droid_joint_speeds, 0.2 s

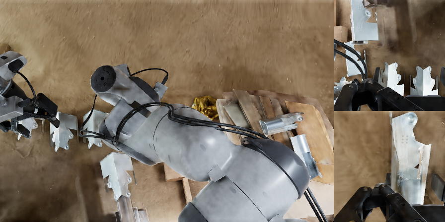R joints 55 49 -10 -86 -16 139 -8, 536 195 24, 27 -13 -95, -88 37 -30, 61. L joints 14 -20 11 -144 -13 106 11, 326 389 245, -18 -38 -91, -32 90 -31, 87. Camera 86 30 975, 43 7 -90, 15 -99 0

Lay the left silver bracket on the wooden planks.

[0.00, 0.00, 0.00, 0.00, 0.00, 0.00, 0.00, 0.30, 0.00, 0.00, 0.00, 0.00, 0.00, 0.00, 0.00, 0.00]
